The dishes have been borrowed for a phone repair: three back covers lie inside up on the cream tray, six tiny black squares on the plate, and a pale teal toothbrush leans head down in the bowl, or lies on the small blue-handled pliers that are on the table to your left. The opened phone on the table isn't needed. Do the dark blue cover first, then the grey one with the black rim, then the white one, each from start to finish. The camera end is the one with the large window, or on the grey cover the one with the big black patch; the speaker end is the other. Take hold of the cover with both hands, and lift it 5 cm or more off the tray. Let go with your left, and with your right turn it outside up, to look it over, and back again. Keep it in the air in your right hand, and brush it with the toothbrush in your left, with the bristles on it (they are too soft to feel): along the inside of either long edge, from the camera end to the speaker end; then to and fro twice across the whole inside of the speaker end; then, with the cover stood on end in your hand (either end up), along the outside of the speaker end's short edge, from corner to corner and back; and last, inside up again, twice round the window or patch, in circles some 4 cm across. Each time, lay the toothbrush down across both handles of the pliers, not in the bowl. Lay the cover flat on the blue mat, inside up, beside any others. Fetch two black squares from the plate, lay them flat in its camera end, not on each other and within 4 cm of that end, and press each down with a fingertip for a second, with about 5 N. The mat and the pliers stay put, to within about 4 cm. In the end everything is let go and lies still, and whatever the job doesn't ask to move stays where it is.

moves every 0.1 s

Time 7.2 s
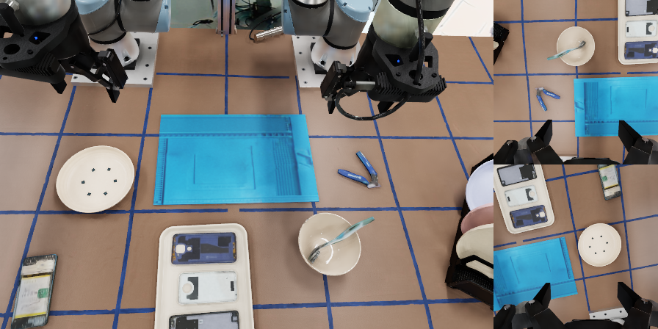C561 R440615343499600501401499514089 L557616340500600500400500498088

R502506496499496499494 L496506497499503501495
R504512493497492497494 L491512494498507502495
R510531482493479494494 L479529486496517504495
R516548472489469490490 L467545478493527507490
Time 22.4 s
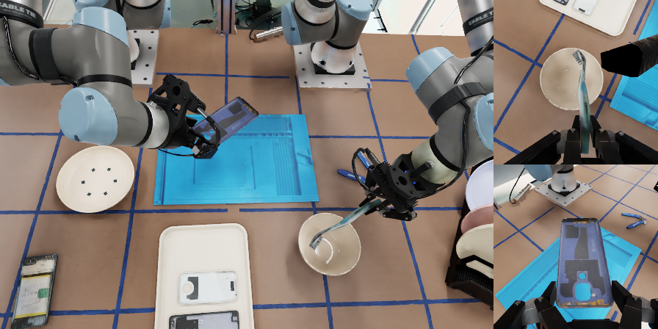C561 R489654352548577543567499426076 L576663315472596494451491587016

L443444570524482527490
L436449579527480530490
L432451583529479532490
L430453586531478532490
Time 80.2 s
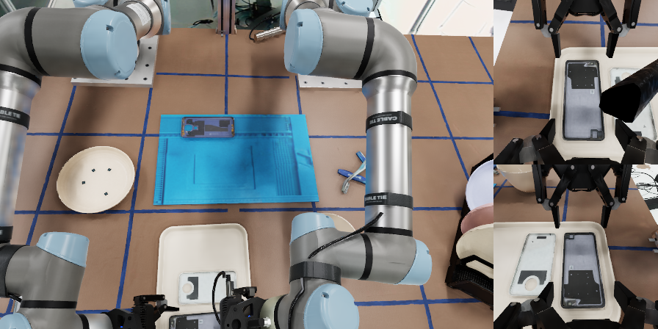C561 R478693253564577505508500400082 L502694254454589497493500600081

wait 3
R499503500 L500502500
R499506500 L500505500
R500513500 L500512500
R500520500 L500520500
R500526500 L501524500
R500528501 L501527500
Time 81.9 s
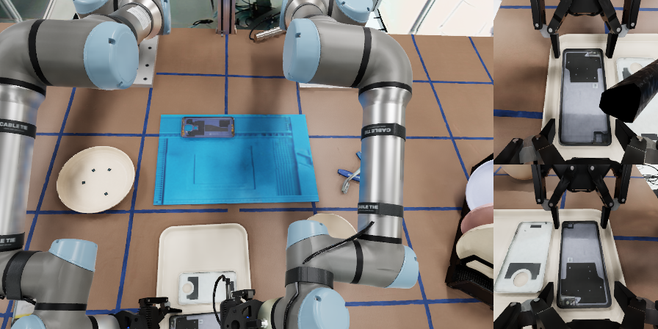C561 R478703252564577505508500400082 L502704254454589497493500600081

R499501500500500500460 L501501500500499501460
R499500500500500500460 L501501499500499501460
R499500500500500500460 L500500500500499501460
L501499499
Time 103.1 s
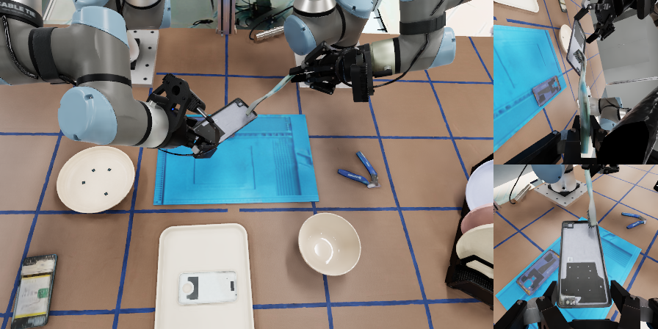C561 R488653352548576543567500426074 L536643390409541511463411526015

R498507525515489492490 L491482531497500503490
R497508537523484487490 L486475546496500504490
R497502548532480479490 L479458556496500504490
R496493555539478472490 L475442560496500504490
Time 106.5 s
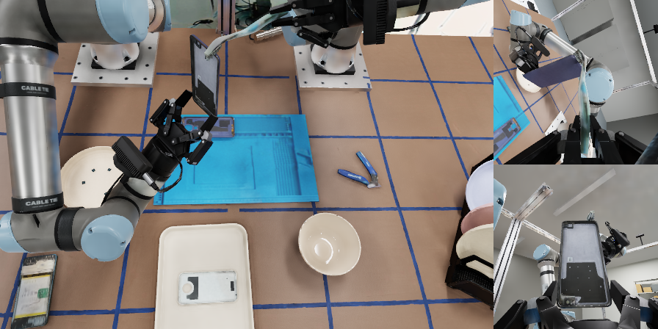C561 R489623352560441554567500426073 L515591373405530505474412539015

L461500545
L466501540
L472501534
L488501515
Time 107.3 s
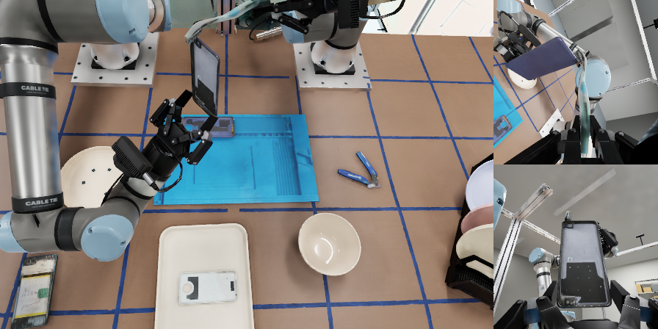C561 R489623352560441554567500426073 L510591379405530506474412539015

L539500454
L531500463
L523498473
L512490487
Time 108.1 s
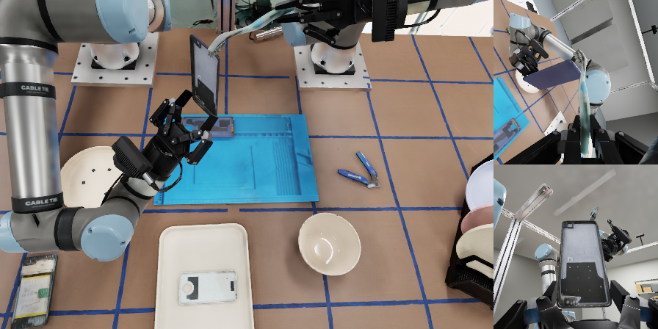C561 R489623352560441554567500426073 L518587370405530506474412539015

R499505513495496503490 L500492519502500498490
R499516531487489508490 L501500544503500497490
R498525546480484514490 L501509566503500496490
R497541555472479522490 L502529584504500496490
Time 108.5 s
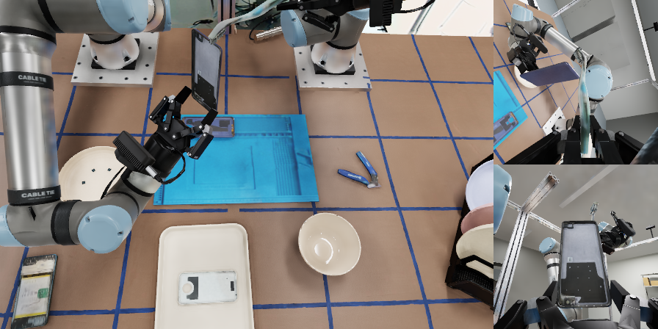C561 R488625358558450564572497431073 L518587379406532506472411537015

R496553559465477530490 L503547595504500496490
R496563548460480537490 L505567587504500496490
R497569535457484541490 L505581576504500496490
R498567512455491544490 L507592550504500496490
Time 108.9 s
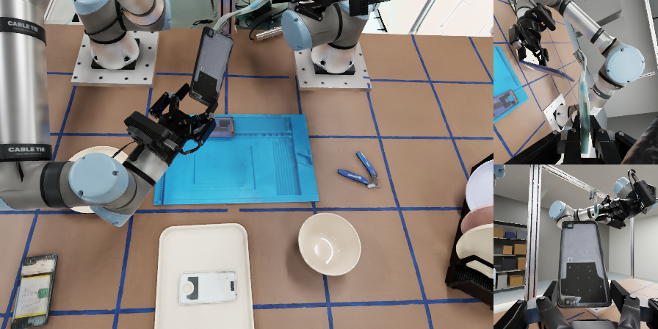C561 R486639371553489584585497447073 L518601400407535507469411534015

R499564494454498545490 L508597527504500496490
R501552472453507545490 L511596496504500496490
R502541457452514543490 L513592473504500496490
R504523446455520537490 L513578452504500496490
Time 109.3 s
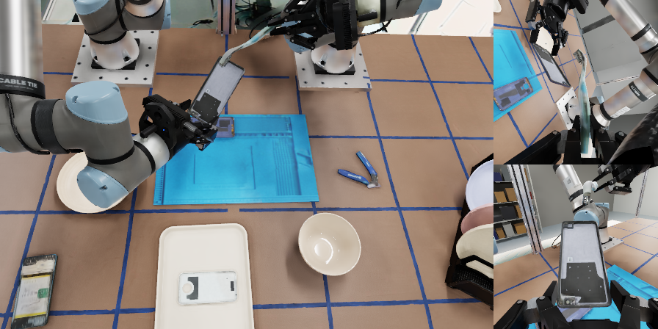C561 R486653367548541577583506445073 L521623401408538508466411531015

R505509441457524532490 L513565439504500496490
R505499449466522523490 L510548442504500496490
R504493458473519516490 L508534449504500496490
R503493472483513509490 L505521464503500497490
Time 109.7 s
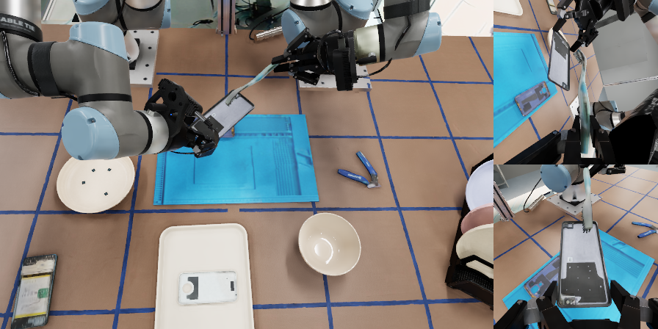C561 R488654355548572551571502430073 L524636388409541510464411528015

R502495483490508505490 L503512477502500498490
R501497491495504502490 L501507488
R501499496498502501490 L500503494
L500502497
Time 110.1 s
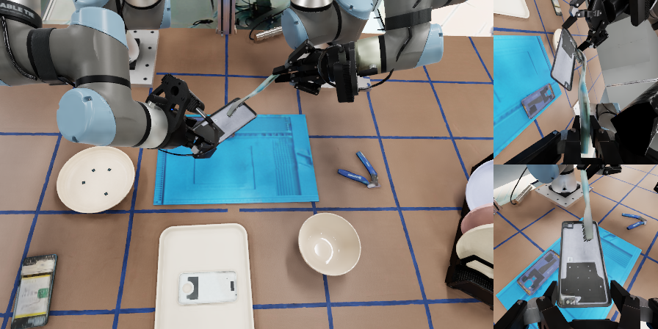C561 R488653352548576543567499426073 L525638384410542511462411527015

hold
hold
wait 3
L484504498
L468509494
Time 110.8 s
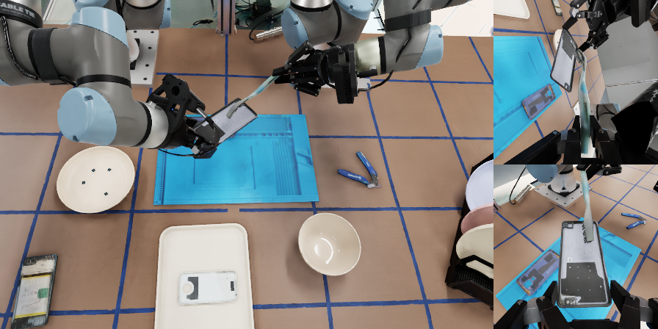C561 R488653352548576543567500426073 L524639384410542510462411527015

L453514491
L442517489
L453518491
L466518493
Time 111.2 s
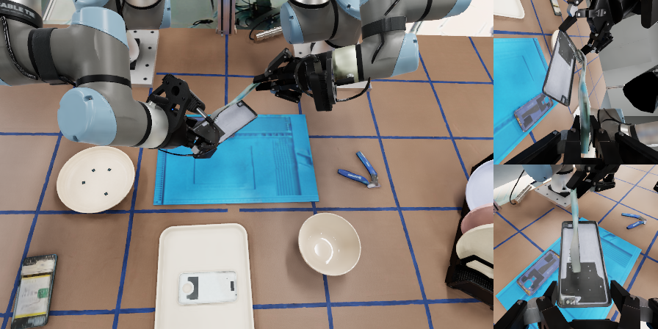C561 R488653352548576543567500426073 L513642381410542510462412527015

L489518499
L507518503
L515514501
L518510497
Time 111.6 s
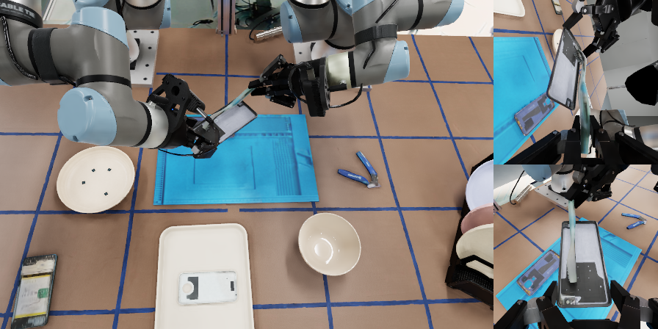C561 R488653352548576543567500426073 L512646380410542510462411527015

L520506482
L522502467
L504498462
L485496461
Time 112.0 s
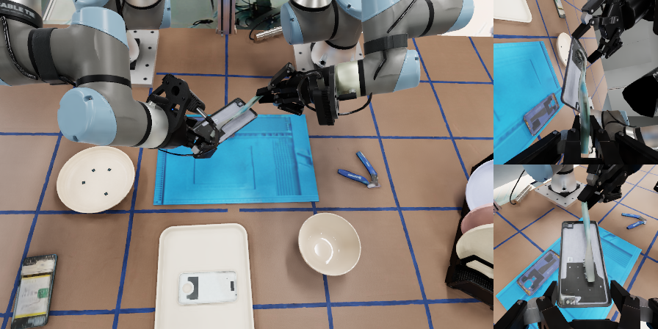C561 R488653352548576543567500426073 L516647375410542511462411527015

L468496479
L457496495
L464499518
L475501535
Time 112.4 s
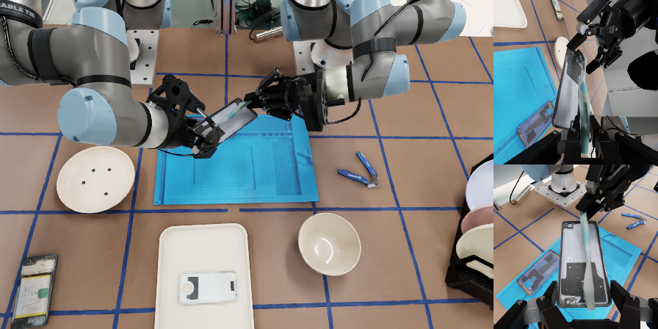C561 R488653352548576543567500426073 L508646372410542510462411527015

L498503541
L518505540
L533505523
L543505505
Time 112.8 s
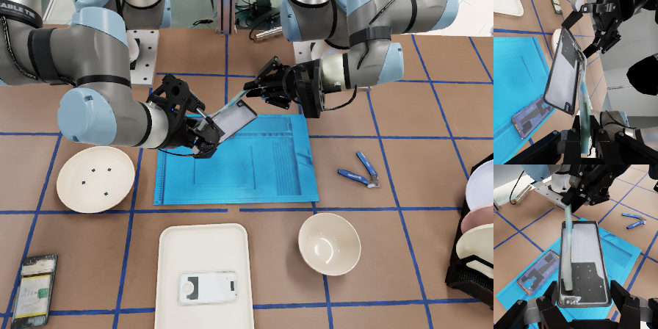C561 R488653352548576543567500426073 L510647380410542510462411527015

L535502483
L525499466
L502497461
L483496461
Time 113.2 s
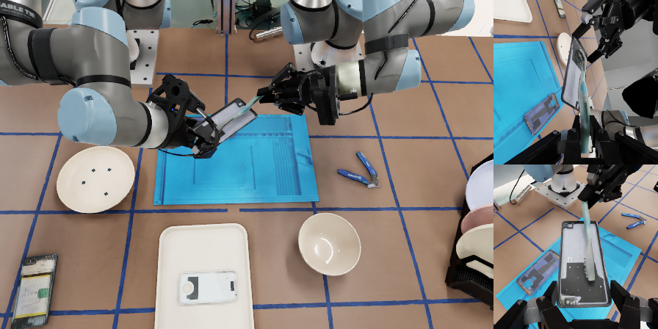C561 R488653352548576543567500426073 L516647375410542511462411527015

L467496478
L457497496
L464499518
L474501536
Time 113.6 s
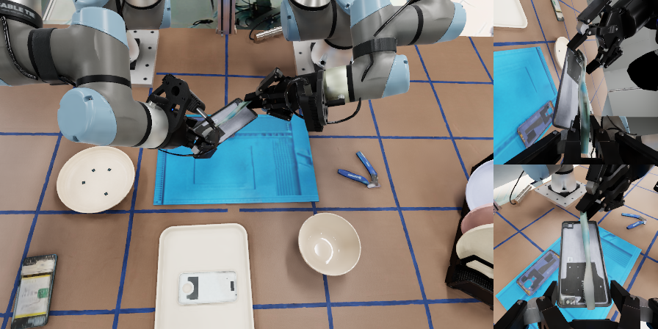C561 R488653352548576543567500426073 L508646372410542510462411527015

L497503541
L517504540
L533505522
L543505505
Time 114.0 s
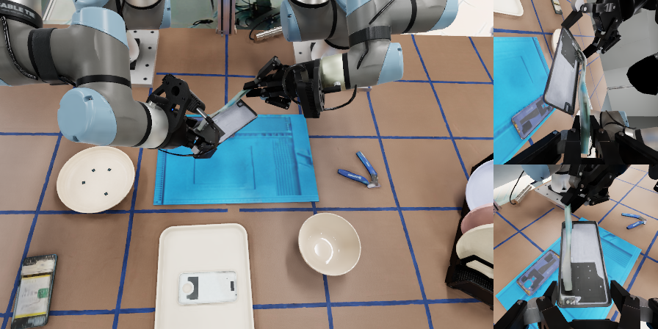C561 R488653352548576543567500426073 L510647380410542510462411527015

L535502483
L525499466
L503497461
L483497461
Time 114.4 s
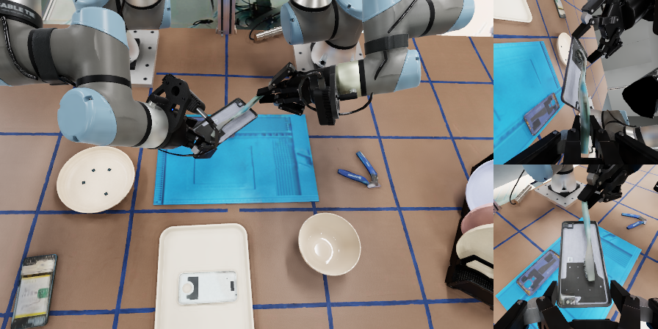C561 R488653352548576543567500426073 L516647375410542511462411527015

L467494479
L455491497
L466482517
L479474532
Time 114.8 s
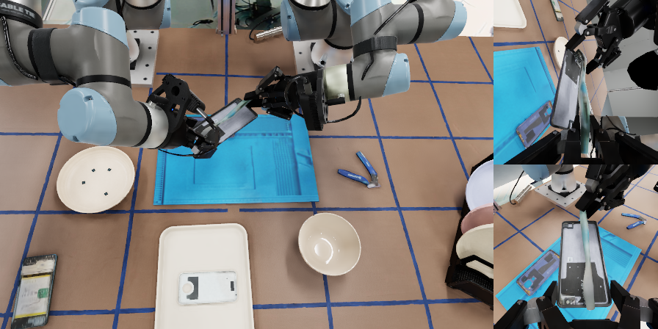C561 R488653352548576543567500426073 L508645372410542510462411527015

L501473530
L517474523
L516484513
L509493505
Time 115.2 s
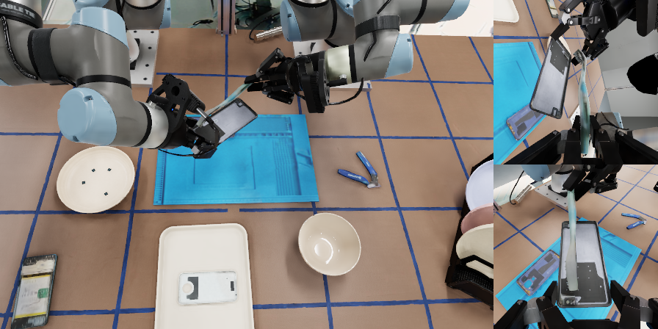C561 R488653352548576543567500426073 L509639378410541511462411527015

L503497501
hold
hold
hold
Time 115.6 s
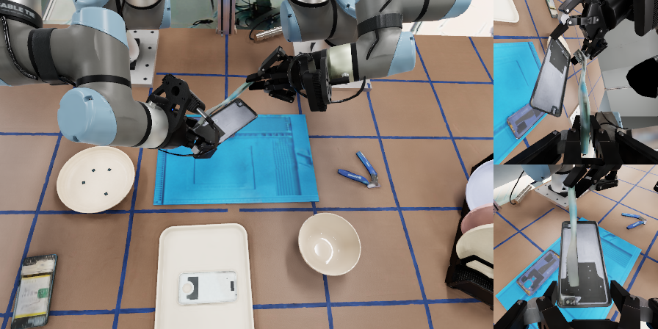C561 R488653352548576543567500426073 L510638378410542511462411527015

hold
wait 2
L508500499498500499490
L515500498496500497490
L537503495491500493490
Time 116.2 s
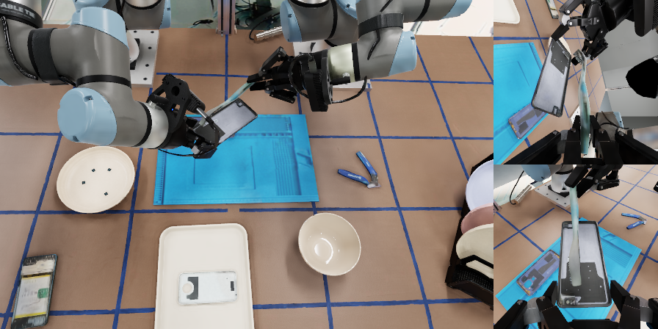C561 R488653352548576543567500426073 L511638377410542510462412528015

L556505493485501489490
R499504502500502500490 L578515490479501485490
R498507503500504500490 L594525488474502481490
R494517506500510500490 L604540487471502479490
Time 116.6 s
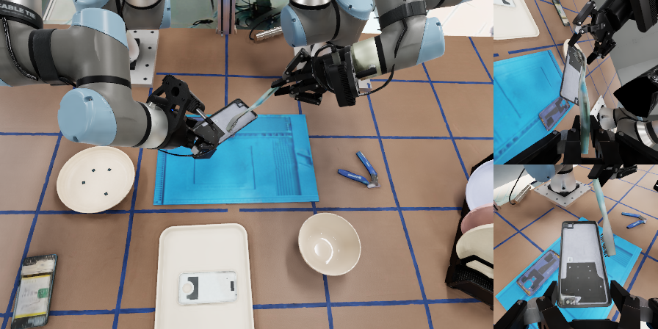C561 R488654352549576543566500425073 L528641375416554503452423541015

R491526509500515500490 L609553487469502477490
R487537513500521500490 L611563487468502476490
R485545516500525499490 L611569487468502476490
R483550518500528499490 L611573487467502476490
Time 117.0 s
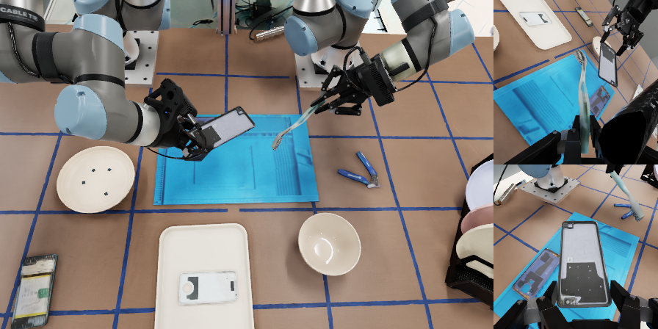C561 R485662355555576535554500416073 L554655373428568488440447559015

R482553520500530499490 L611574487467502476490
R481555520500531499490 L610574487467502476490
R480556521500531499490 L609574487468502476490
R481555521500531499490 L601574489472502478490
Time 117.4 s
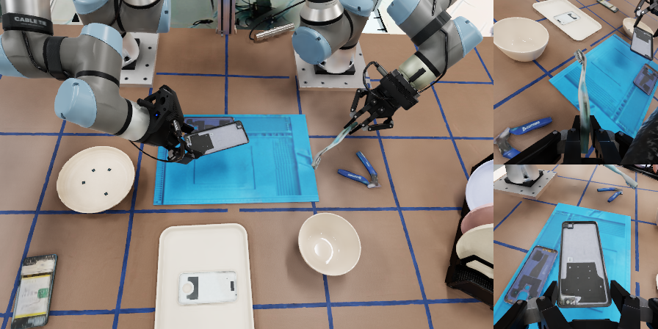C561 R481676359562576520531500405073 L581673369443576469433478571015

R481554520500530499490 L594574490475502480490
R483551519500525500490 L576571493482501485490
R484547517500520500490 L561568495487501490490
R486543515500514500490 L542557497492500494490
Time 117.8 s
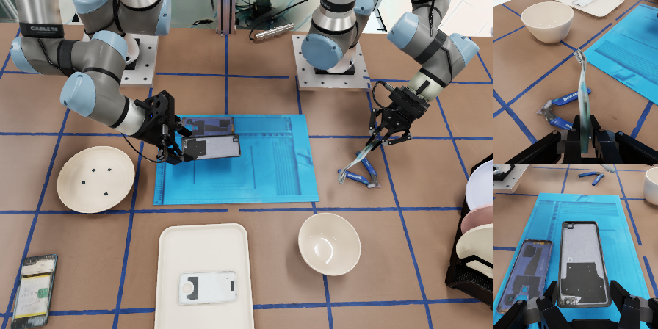C561 R476688363565576506510500400073 L601690368453577457432500573015

R488539514500508500490 L528548499496500497490
R491534511500505500490 L516535500
R493530509 L509524501
R495524506 L504515501
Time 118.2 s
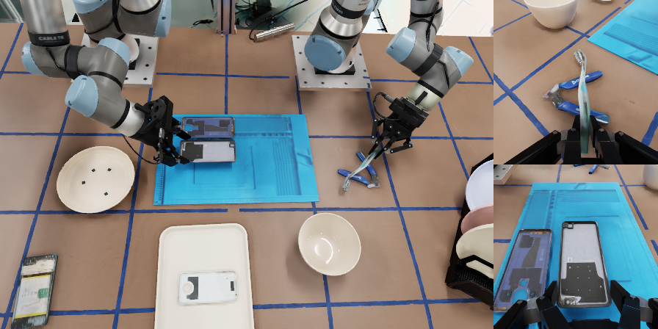C561 R473697366565576502504500400073 L606699367455577455432503573015

R497519504 L502508501
R498515503 L500504501500500500518
R499512502 L500502501500500500518
R499509501 L500500501500500500518
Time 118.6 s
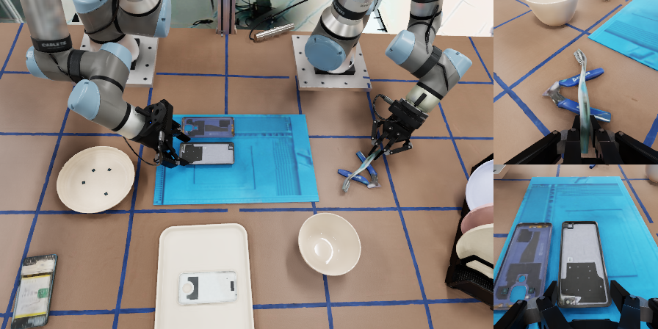C561 R473701366565576502504500400073 L606701368455577455432503573016

R499507501 L500498501500500500518
R500504500 L500490501500500500516
R500503500 L501482502
R500501500500500500514 L502468503
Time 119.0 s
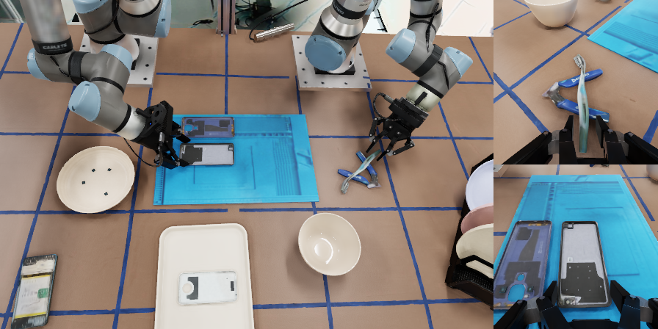C561 R473702367565576502504500400073 L606699368455577455432503573033

R500501500500500500510 L505456504
R500498500500500500510 L507448506
R500496500500500500510 L508444507
R496485500499498501510 L508452507
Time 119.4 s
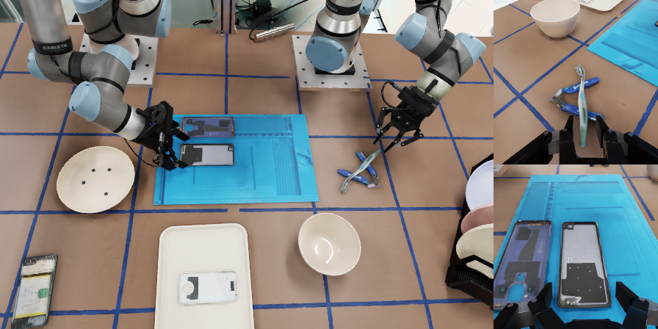C561 R473702367565576502504500400084 L608688369455577455432503573033

R492475499498496502500 L507461506
R479463495495488506500 L505474505
R467454493493481509500 L503484503
R448457489488467517460 L502491502
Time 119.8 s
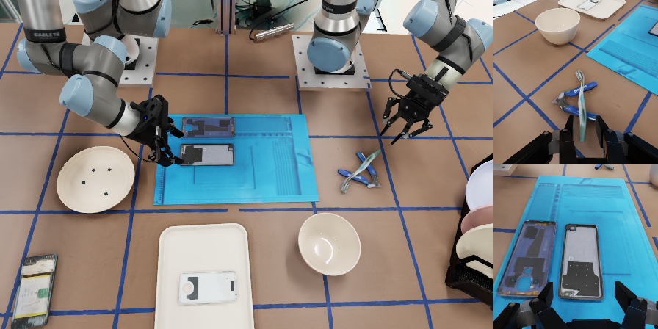C561 R469695366562578505512497401083 L609681371455577455432503573033

R433462487483455523460 L501495501
R418474484478442530460 L500497500
R408484482475432534490 L500498500
R402493480474428536460
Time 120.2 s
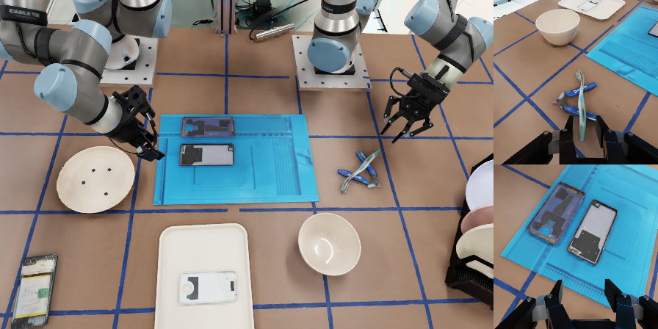C561 R451689361539591512554487417052 L609680371455577455432503573033

R400498479474427537460
R407503479478437532472
R414505480482448527474
R433507485488465519477
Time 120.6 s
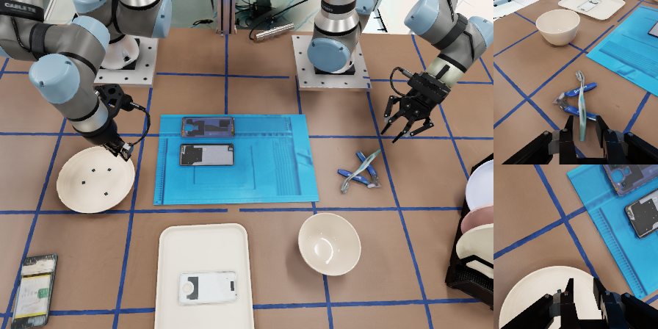C561 R429689356508600504591494460024 L609680371455577455432503573033

R449507489493478512488
R468505493496488507500
R481504496498494503500
R490502498
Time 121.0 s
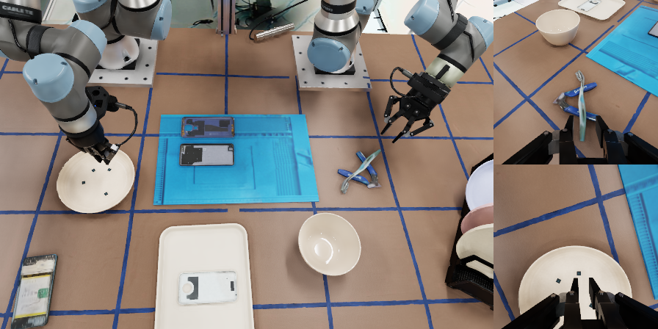C561 R419691353500600500596500473017 L609680371455577455432503573033

R495501499
R498500500
hold
hold
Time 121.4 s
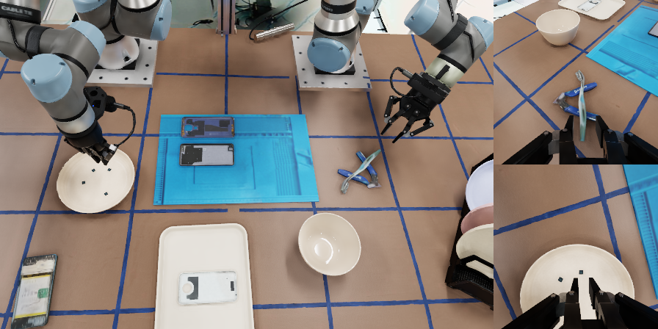C561 R418691353500600500597500474017 L609680371455577455432503573033

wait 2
R500503500
R500506500
R500515500
R500523500
R500529500500501500500
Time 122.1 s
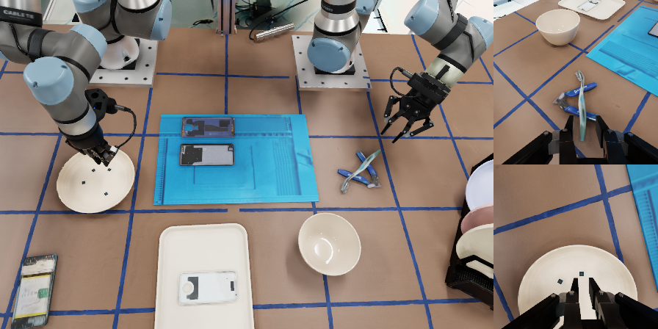C561 R418694353500600499597500474017 L609680371455577455432503573033

R500532500
R500528500
R500523500
R501516500
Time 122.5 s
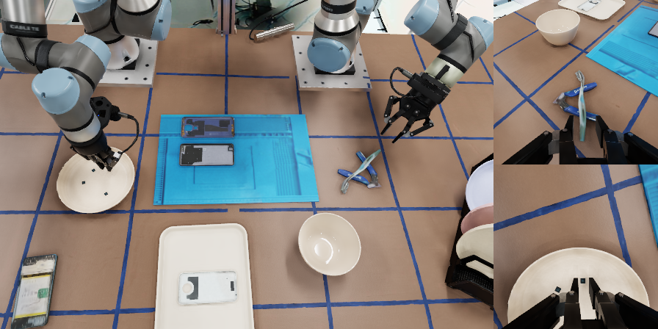C561 R418700353500600499596500474017 L609680371455577455432503573033

R501511500
R501507500
R501504501
R500503501
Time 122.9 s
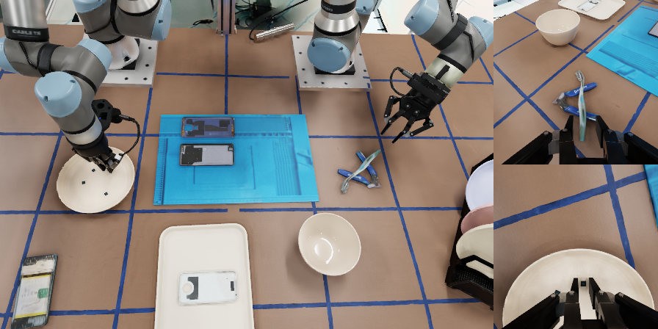C561 R418702353500600499596500473017 L609680371455577455432503573033

hold
R500501500501500500483
R500501500501500500483
R500500500500500500483
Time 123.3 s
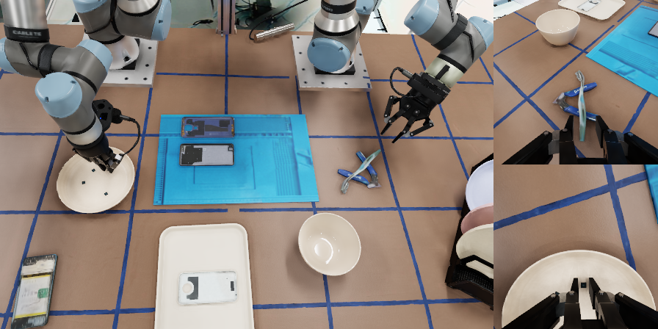C561 R418703353500600500596500473013 L609680371455577455432503573033

hold
R501498500500500500491
R501497500500500500494
R505487500500500500494
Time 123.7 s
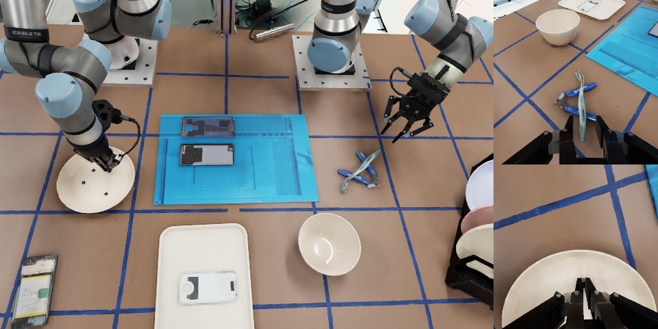C561 R418703353500600500596500473007 L609680371455577455432503573033

R509477501500500500494
R523467502500497500494
R536461504500495500494
R557465507499490500494
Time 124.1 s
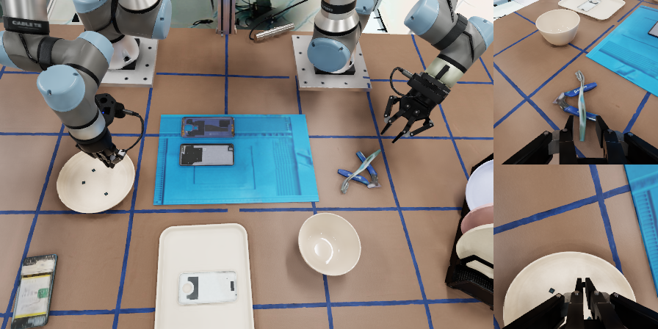C561 R423697354500600501597500475007 L609680371455577455432503573033

R573471509499486500494
R587480511499481500494
R597488513499479500494
R598496514500479500494
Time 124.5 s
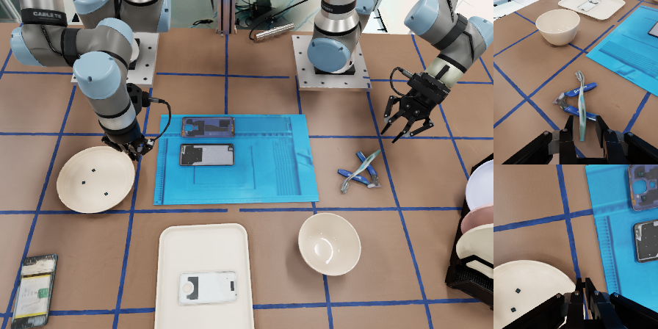C561 R442691357500600500599500489007 L609680371455577455432503573033

R597503514500480500494
R586510513500485500494
R575514511500489500494
R557514508499493500494
